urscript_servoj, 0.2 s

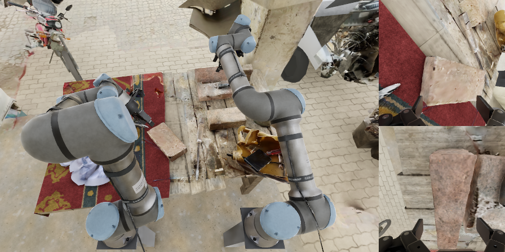R joints -78 -155 -22 -89 110 95, 883 -157 133, -2 35 -94, -99 -13 -3, 87. L joints -69 -105 -110 -83 63 65, 470 212 110, -23 -58 -78, -54 -60 60, 88. Camera -106 16 990, 54 -1 -84, 0 -100 1
servoj([-1.3548, -2.7131, -0.3755, -1.5591, 1.9168, 1.6530]) # right
rq_move(2) # right
servoj([-1.1986, -1.8302, -1.9268, -1.4468, 1.0977, 1.1402]) # left
rq_move(0) # left

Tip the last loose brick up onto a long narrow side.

servoj([-1.3545, -2.7258, -0.3018, -1.6208, 1.9150, 1.6633]) # right
rq_move(1) # right
